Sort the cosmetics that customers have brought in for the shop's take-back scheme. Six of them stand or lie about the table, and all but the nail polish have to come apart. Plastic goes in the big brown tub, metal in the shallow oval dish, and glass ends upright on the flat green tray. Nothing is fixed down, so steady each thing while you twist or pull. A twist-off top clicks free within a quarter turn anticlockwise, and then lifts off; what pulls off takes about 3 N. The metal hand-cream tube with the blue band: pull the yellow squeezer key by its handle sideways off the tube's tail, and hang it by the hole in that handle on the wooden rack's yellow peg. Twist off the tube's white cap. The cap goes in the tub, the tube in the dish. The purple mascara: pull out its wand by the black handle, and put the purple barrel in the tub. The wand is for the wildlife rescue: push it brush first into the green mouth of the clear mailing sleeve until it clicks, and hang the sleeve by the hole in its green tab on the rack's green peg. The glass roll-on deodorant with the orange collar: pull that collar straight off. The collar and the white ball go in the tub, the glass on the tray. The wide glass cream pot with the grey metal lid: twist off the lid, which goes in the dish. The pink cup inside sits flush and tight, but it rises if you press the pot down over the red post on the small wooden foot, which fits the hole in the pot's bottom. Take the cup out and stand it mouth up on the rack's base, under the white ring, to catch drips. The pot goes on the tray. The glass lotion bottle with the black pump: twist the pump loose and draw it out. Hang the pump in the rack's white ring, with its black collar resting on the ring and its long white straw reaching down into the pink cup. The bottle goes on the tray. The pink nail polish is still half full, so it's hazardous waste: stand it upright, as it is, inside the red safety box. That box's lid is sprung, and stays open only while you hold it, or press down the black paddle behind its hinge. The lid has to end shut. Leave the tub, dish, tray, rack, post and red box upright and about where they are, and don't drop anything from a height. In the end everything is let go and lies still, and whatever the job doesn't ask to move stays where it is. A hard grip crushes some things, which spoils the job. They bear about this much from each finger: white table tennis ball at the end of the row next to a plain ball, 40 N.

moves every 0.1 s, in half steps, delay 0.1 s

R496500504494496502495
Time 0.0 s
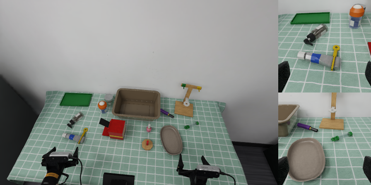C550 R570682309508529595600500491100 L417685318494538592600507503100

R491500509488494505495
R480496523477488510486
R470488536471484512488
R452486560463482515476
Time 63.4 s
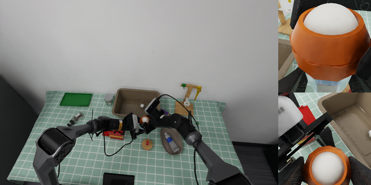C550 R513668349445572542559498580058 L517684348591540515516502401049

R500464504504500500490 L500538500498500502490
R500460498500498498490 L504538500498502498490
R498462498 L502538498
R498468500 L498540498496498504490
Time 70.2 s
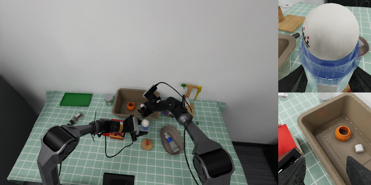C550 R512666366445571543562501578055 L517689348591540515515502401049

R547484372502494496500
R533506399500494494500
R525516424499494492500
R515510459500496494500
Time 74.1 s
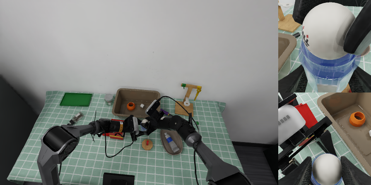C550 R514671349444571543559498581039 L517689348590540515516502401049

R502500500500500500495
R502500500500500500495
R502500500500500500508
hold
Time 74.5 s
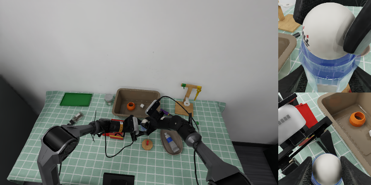C550 R514671349444571543559497581038 L517689348590540515516502401049

hold
hold
R502480500
R502460500
R501446508498502500500
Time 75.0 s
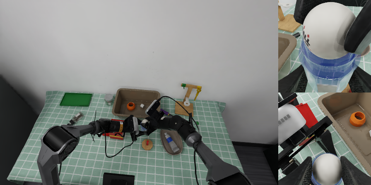C550 R514671349444571543559498581038 L517689348590540515516502401049

R497438514496504500500
R493470537488510503500
R490506559482514505500
R486554591472522506500 L491508515500498504490
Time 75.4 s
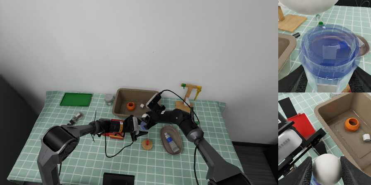C550 R514663353445572543562500578038 L517689348591540515516502401049

R484582611467528508500 L482516529503492508490
R483594626465532511500 L459500547507486508490
R483600632465534513500 L436484563513482507490
R483602628469532514500 L414470586514478501490
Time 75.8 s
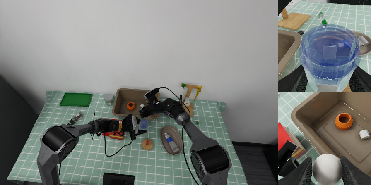C550 R512676372448576539573516566038 L514689351589541518519503402049

R480606620471530514500 L401462601514478493490
R478604586479522512500 L392468616511476489490
R476600556486514507500 L390468624511478485490
R476586530494506504500 L389480626507476485490
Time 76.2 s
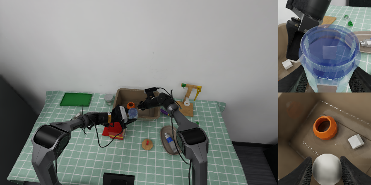C550 R510695390450579535581530550038 L498683368587535533532509406049

R475570522 L384490622505476486490
R477546516 L376504611501474486490
R479532514 L367512604501470484490
R480516507 L360520596497466486490
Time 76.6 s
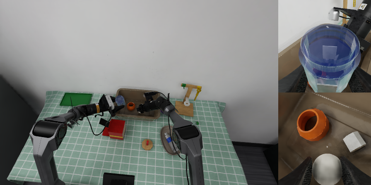C550 R509707393450579534583532546038 L478681388584527547547509412049

R482506503 L356522592497464488490
R484498501 L352528591494460494490
R484496501 L350532587492460497490
R484496501 L347538583486456501490
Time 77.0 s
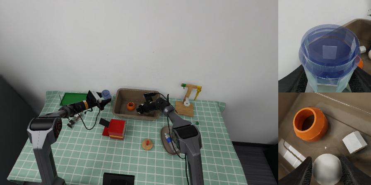C550 R509709393450579534582532546038 L458684400576524560561505421049

R484496501 L343544583482454505490
R486496501 L339548582480452507490
R492498503 L339550578479450510490
R496498502 L352556567479454512490
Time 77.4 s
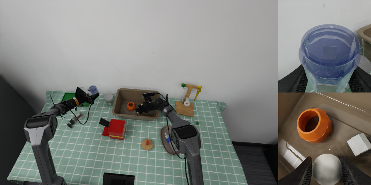C550 R507709393449579535582532548038 L431690415557530576580501440049

L366560560481456511490
L407566541487470509490
L440572524490480507490
L467572512494490502490
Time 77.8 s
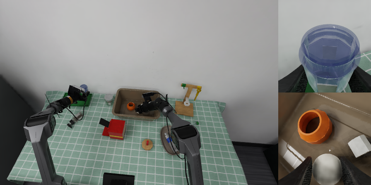C550 R507709394449579535582532548038 L412700423539540583590500457049

L481566509498494502490
L485552509
L489538509
L491518509
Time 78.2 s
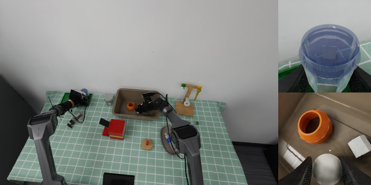C550 R507709394449579535582532548038 L410711423537542583591500459049

L492504507
L494498506
L494496506
L494496506
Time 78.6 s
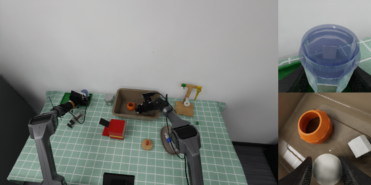C550 R507709394449579535582532548038 L410712423537542583591501459049

L494498506
L494498504
L496502502
hold
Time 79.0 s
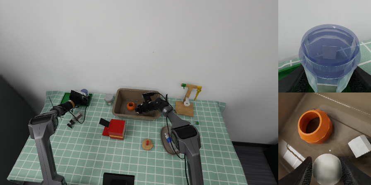C550 R507709394449579535582532548038 L409712424536541583592501460049

hold
hold
hold
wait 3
R502500500500500500514 L500500500500498500514
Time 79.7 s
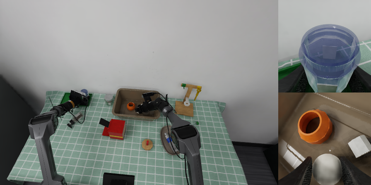C550 R507709394449579535582532548038 L409712424536541584592501460049

R500500500500500500514 L500500500500498500513
R500500500500500500508 L500500500500500500511
hold
L502502498
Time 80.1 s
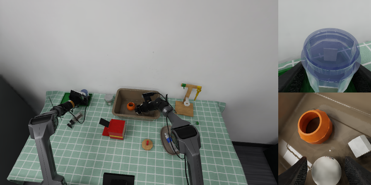C550 R507709394449579535582532548051 L409712424536541584592501461060

L502502498
R510488493 L497488486
R519476485 L492472474
R519450483 L485440457496500500500
R517426487 L480416445
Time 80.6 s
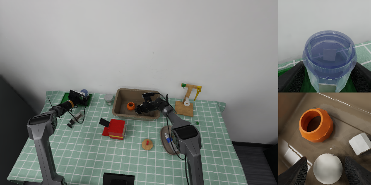C550 R507707392449579535582532548051 L408709422536541584592501461060

R517412491500498498500 L490410443
R521406490 L502416444502500500500
R551418490505492486500 L546436439508500499491
R579432488510488477500 L586448434512498501491
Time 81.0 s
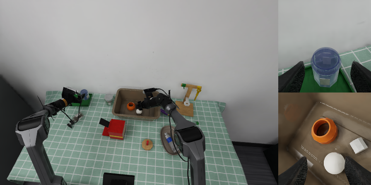C550 R509695392449578535582531548051 L407693414535540585592501461059

R621452485518482469493 L619454427518496503486
R647466482521476462493 L643452426524496502491
R663486476521468462494 L647454419526494502487
R665500476520464465500 L643452418526494504491
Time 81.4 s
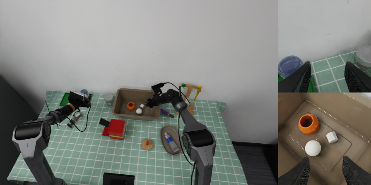C550 R523686391456581539581517556045 L423686404534534588592505462044

R641524478514462469500 L638450414524494504491
R613542482506462474500 L636450412522496504495
R577568487498464476500 L634464404517500509500
R554592492492466478500 L631478397513502511500
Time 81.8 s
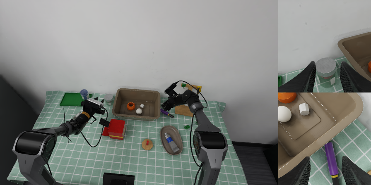C550 R548688389463584540568495573043 L451677388533521592592513464032

R536588495491472483500 L615490398507504514500
R530570496491476485500 L601494401503506516500
R520538495493484490500 L573496423501506514500
R516516493496492494500 L552500440499504510500
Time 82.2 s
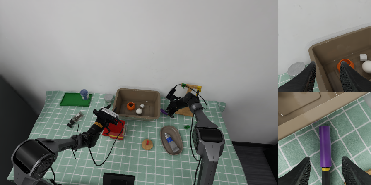C550 R553701390466588532557492582043 L471674372535518592590521461032

R509506491 L526506466496502506500
R509502491 L511510481
R507502491 L501512490
R507502491 L501512492
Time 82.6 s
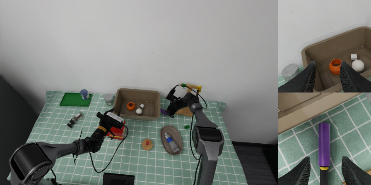C550 R554702390466589531556492583043 L476672367536519592589524461032

R508502493 L501512492
R506502496 L501510492
L502510494
L502506496
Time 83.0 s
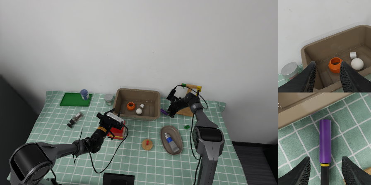C550 R555703389467589530555493583043 L476673366536520591588524460032

hold
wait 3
R494514504
R489528509
R481548515
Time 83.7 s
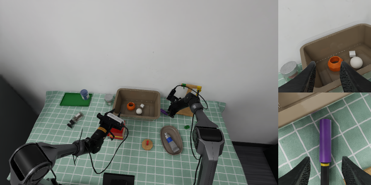C550 R555703389467590529555493583043 L476674366536520591588524460032

R473558520500502500500
R474552524
R474540524
R481520519
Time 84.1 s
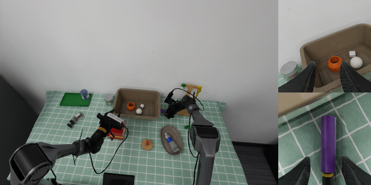C550 R553711390467590527554495584043 L476674366536520591588524460032

R487506515
R491500513
R493498511
R493498509
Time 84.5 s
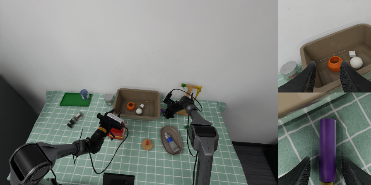C550 R552714391467590528555494584043 L476674366536520591588524460032

R494500504
hold
hold
hold
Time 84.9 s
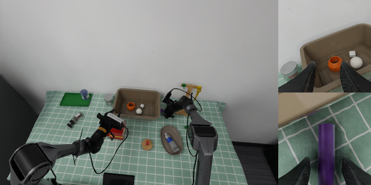C550 R551714392467590529555493583043 L476674366536520591588524460032

hold
R500500500500500500460
R500500500500500500460
R500500500500500500472
R500500500500500500480
